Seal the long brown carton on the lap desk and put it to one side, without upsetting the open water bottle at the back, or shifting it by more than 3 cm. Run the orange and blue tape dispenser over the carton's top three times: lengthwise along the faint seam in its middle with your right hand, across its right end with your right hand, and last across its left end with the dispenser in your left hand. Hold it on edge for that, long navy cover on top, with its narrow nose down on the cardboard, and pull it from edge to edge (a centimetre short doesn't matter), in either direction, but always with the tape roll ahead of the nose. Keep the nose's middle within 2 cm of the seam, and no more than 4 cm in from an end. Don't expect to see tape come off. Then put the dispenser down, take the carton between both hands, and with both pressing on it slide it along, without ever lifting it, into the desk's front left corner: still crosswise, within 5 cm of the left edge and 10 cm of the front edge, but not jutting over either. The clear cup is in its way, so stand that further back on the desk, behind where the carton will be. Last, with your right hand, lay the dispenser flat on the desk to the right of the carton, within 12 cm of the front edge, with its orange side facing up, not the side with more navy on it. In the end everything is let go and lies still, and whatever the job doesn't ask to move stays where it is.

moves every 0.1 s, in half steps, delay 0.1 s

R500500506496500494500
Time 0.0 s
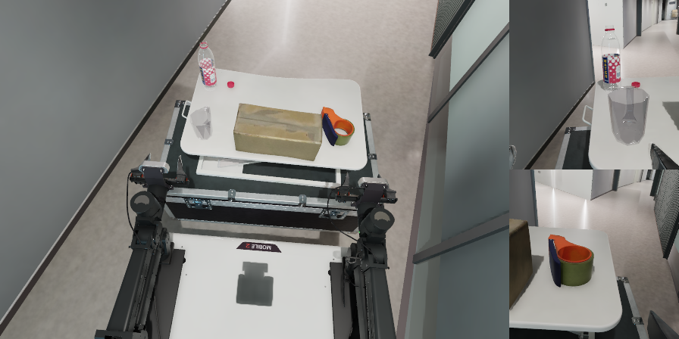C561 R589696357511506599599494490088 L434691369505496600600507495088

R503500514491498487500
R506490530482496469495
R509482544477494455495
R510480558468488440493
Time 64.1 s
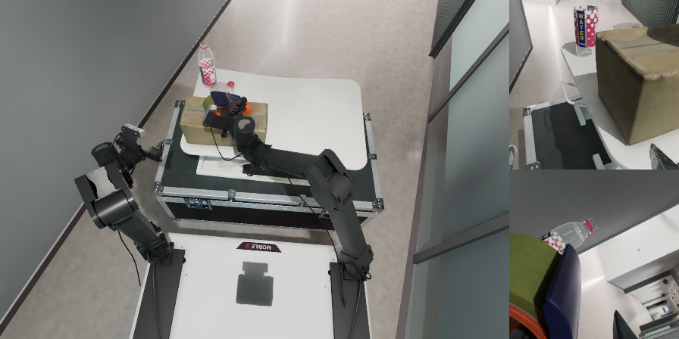C561 R479679418463499593547414518045 L418704398542521588590499457087

R494508506498498498460
R498506500498498498470
R498500500498498500486
R498500500498498500486
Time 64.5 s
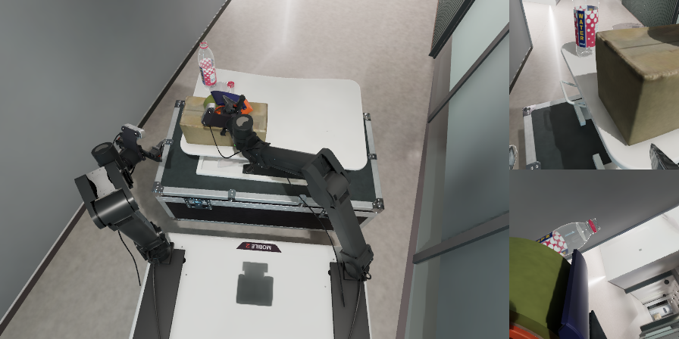C561 R478680420463500593546413519015 L418704398542521588590499457087

R500500500498498500486
hold
hold
hold
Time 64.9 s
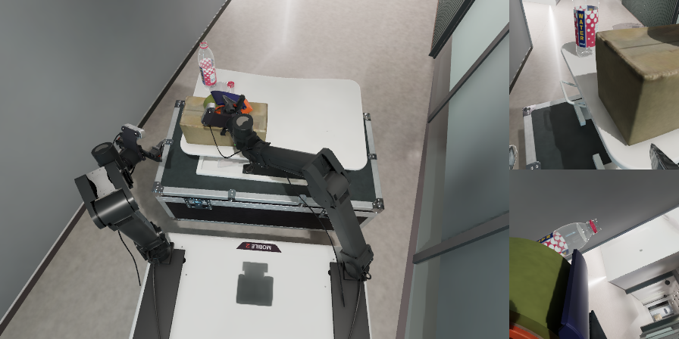C561 R478680420462500593546413519015 L418704398542521588590499457087

hold
R503488492
R507476484
R532466472484504495490
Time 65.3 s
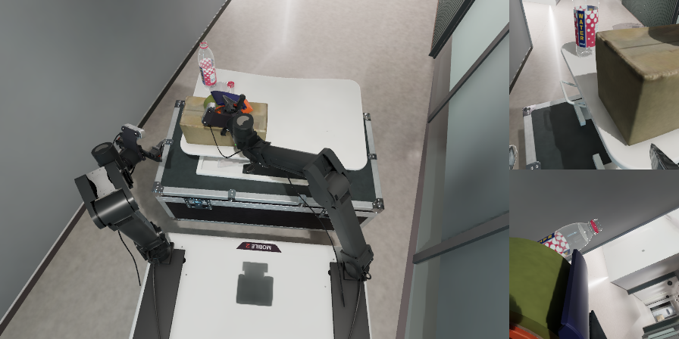C561 R478680419461502592546413521015 L418704398542521588590499457087

R554456463467508492490
R572464465453510491490
R578488473443514488490
R581512475437514484490
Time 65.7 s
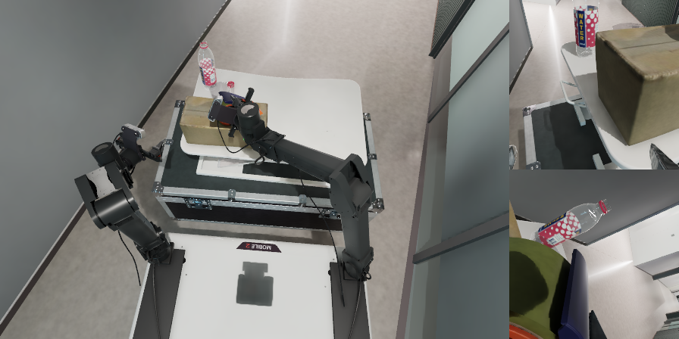C561 R487673413465525590542418539015 L418704398542521588590499457087

R582518471435512482490
R582520469435512484490
R586522470435512484490
R597546476435512482490
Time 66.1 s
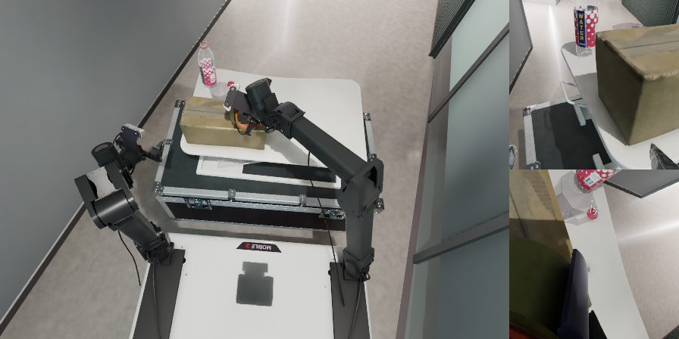C561 R503674409476562574540437566015 L418704398542521588590499457087

R605566475432510478490
R613580483437508480490
R618588489441506484490
R616596499451504485490
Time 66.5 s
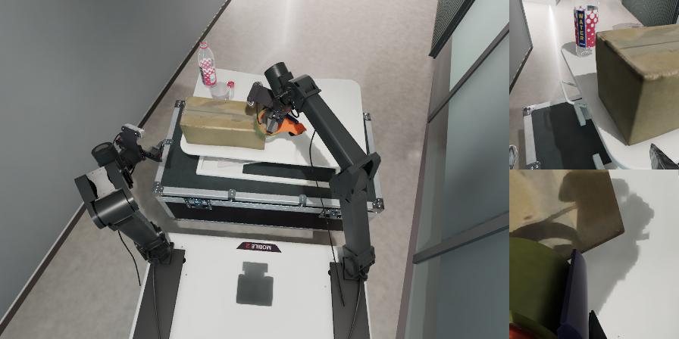C561 R526687407489591540542468585015 L418704398542521588590499457087

R611598505459502487490
R603600511465500490490
R599602512467498492490
R587598511469498492490
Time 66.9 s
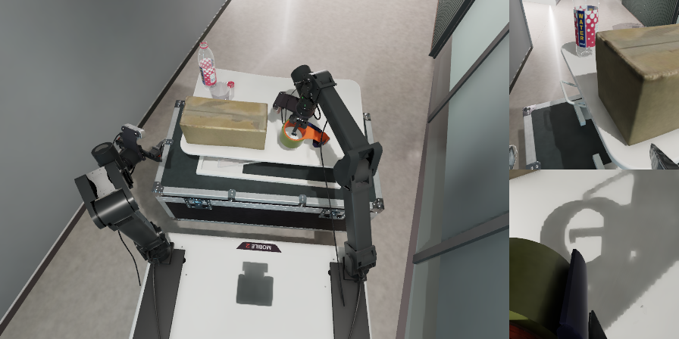C561 R548706410497598518546486588015 L418704398542521588590499457087

R571592508471496492490
R536576500478494493490
R512564495482494495490
R498544494488494497490
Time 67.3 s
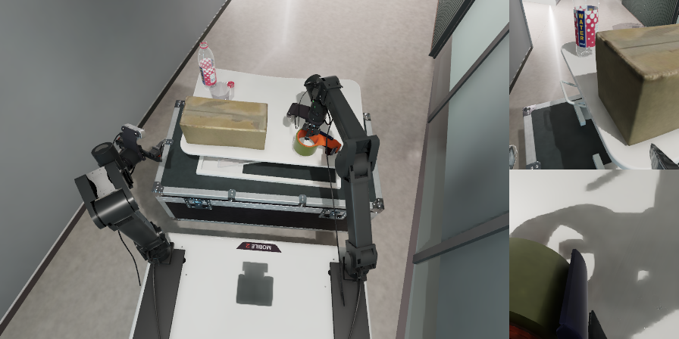C561 R557721411500600503546497589015 L418704398542521588590499457087

R498534494494494498490
R500524494
R500520498
R498506500500496500528
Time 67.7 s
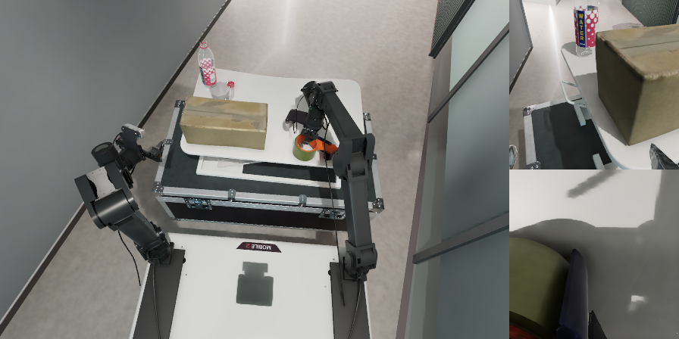C561 R557727410501600500546500589015 L418704398542521588590499457087

R498500500500496500528
R500500498500496500521
hold
hold
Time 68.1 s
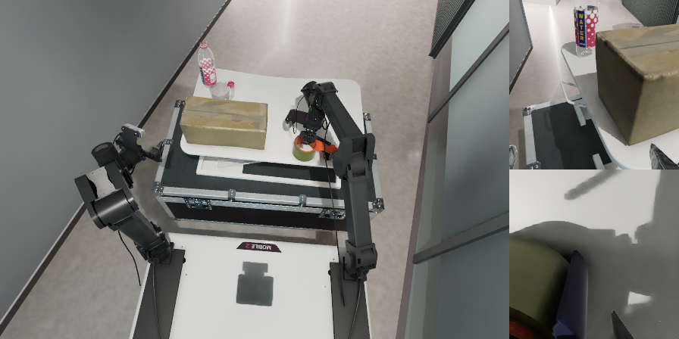C561 R557727411501600501546499589041 L418704398542521588590499457087

hold
hold
hold
hold
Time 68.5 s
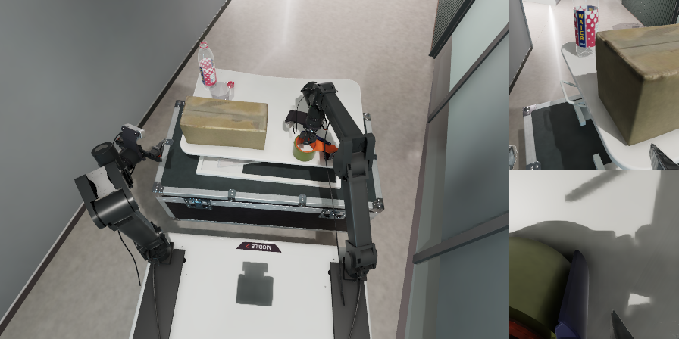C561 R557727411501600500544499590041 L418704398542521588590499457087

hold
hold
R500486500502500500500
R500472500504500500500
R502442496512500501500
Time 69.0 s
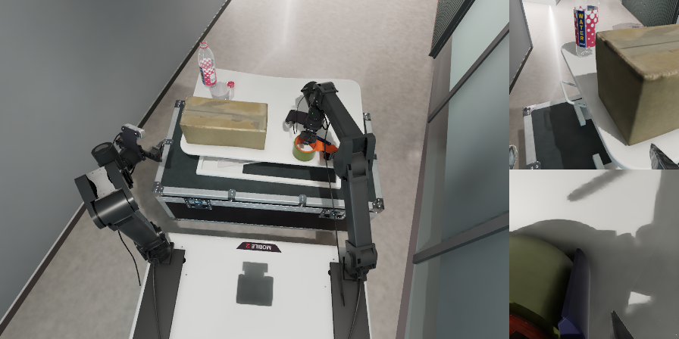C561 R557726410501600501544499590041 L418704398542521588590499457087

R502420494518500503500
R512414467537500508522
R522422440553500511522
R526424442563500512530
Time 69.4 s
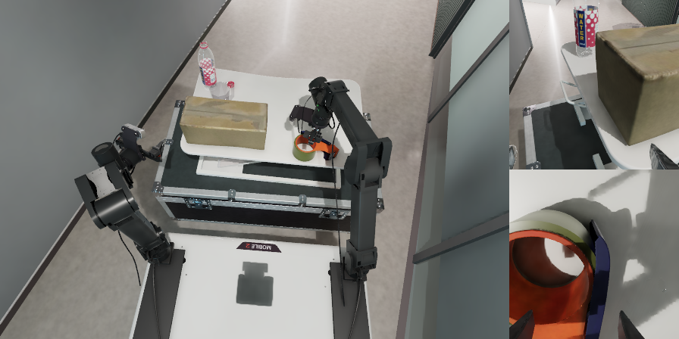C561 R559712403498599514544488589056 L418704398542521588590499457087

R525424456567500514520
R516448473549500511516
R509464487533500508507
R502486502516500505500
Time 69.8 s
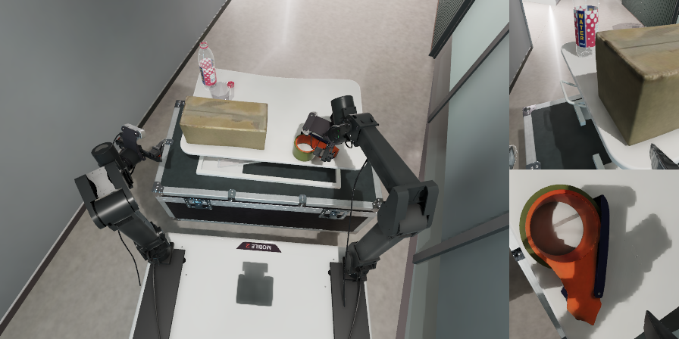C561 R563699392491588547546462580085 L418704398542521588590499457087

R500496506508502501500
R499500510
R501500508
R501498510
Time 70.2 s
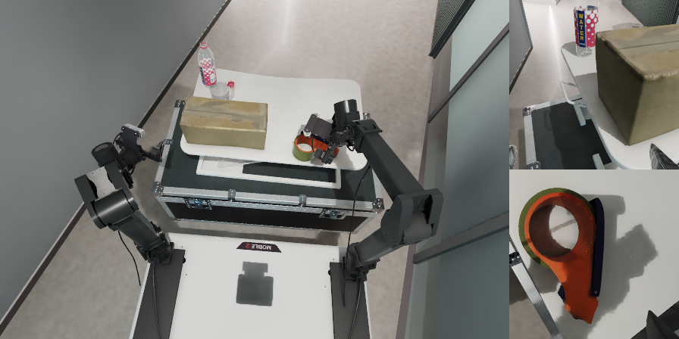C561 R564698391490586551546459579086 L418704398542521588590499457087

R501500510
R501500508
R500500504
hold
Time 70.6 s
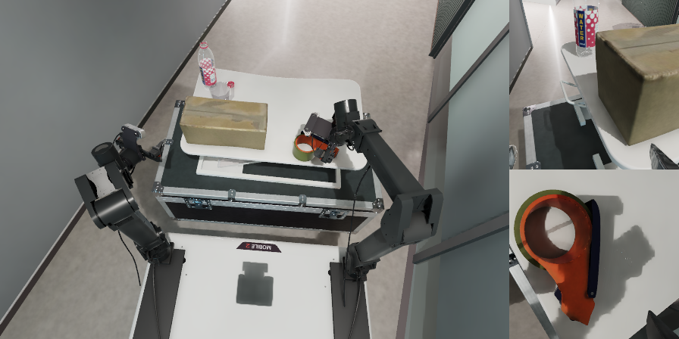C561 R564698392490585552546458578086 L418704398542521588590499457087

hold
hold
hold
hold
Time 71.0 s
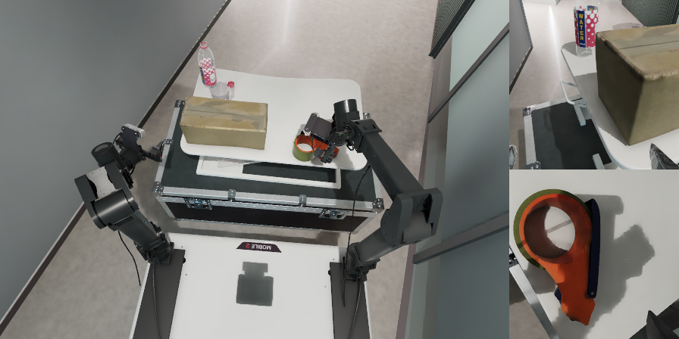C561 R564698392490585552546458578086 L418704398542521588590499457087

hold
hold
hold
hold
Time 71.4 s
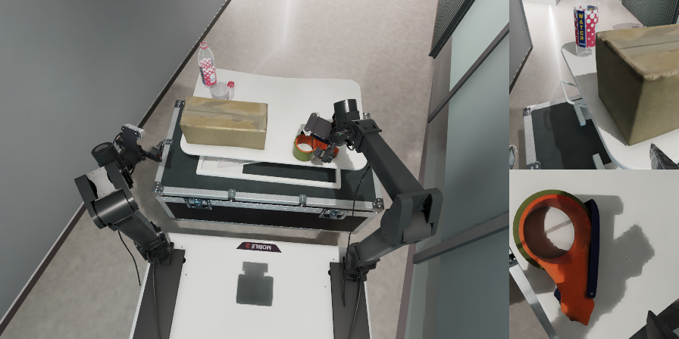C561 R564698392490585552546458578086 L418704398542521588590499457087

hold
hold
hold
hold
